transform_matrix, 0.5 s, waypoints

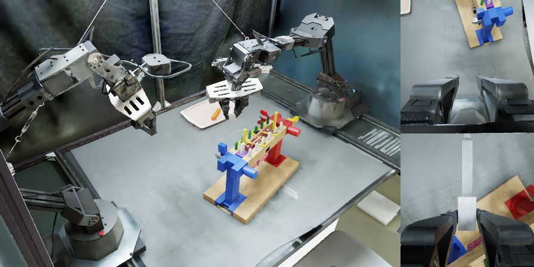R 20 9 202, 23 -12 -97, -39 -92 2, 20. L -13 295 304, -4 -46 -89, -100 10 -1, 23. Camera -573 586 755, 63 -49 -60, -62 -79 0
right matrix: 0.890 -0.393 0.232 0.020 -0.374 -0.919 -0.122 0.009 0.261 0.021 -0.965 0.202; gripper: 0.020
left matrix: -0.089 -0.995 -0.039 -0.013 -0.885 0.097 -0.456 0.295 0.458 -0.006 -0.889 0.304; gripper: 0.023

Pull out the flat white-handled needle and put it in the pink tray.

right matrix: 0.637 -0.756 0.152 0.210 -0.735 -0.655 -0.176 -0.040 0.233 0.000 -0.973 0.142; gripper: 0.000
left matrix: -0.087 -0.995 -0.039 -0.013 -0.884 0.095 -0.457 0.295 0.459 -0.006 -0.889 0.305
